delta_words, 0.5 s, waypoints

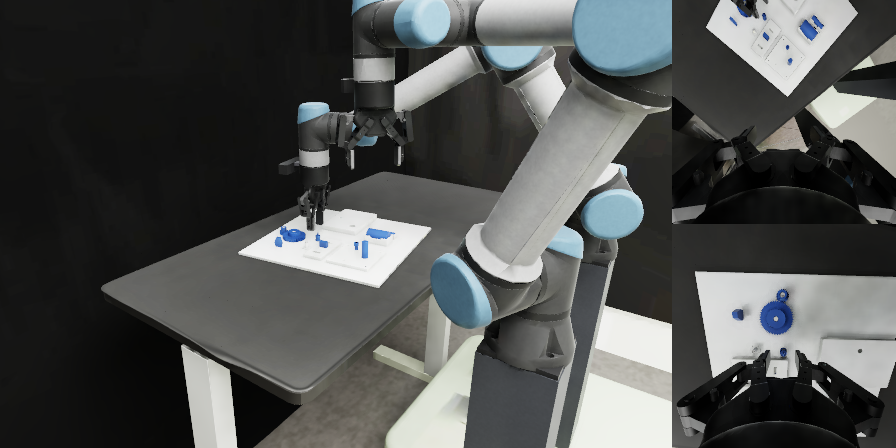R -55 467 1211, 0 100 0, 45 0 90, 40. L 74 239 931, 3 100 -3, 98 -2 22, 85. Camera 527, 0 37 93, 100 0 0

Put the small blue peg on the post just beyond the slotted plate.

R right 7 down 1 near 2 cw 1 L right 0
